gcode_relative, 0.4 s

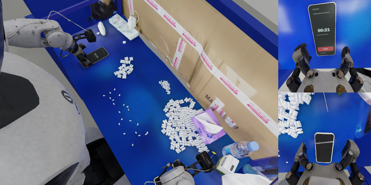R 342 -306 38, 37 -3 -93, -11 -99 -1, 120. L 268 452 34, 37 -1 -93, -4 -100 0, 104. Camera 171 -218 855, 24 36 -90, 83 -55 0

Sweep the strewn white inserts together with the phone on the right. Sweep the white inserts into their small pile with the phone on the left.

T1 G91 G1 X0.5 Y0.7 Z0.4 A0.3 B-0.1 C0.1 S120.2
T2 G91 G1 X0.0 Y0.0 Z0.0 A0.0 B0.0 C0.0 S104.2
